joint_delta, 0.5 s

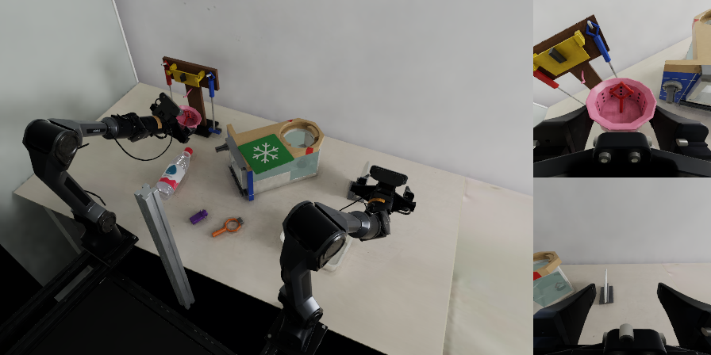R joints -28 85 -36 -51 -35 38, 396 -395 202, 94 -1 -34, -1 -100 0, 99. L joints 5 84 -41 37 -8 -12, 407 266 188, 85 -11 -52, -31 -89 -32, 79. Camera -352 -370 993, 60 27 -75, 41 -91 0

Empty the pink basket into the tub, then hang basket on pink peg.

R500500500500500500501 L613612506378347462460
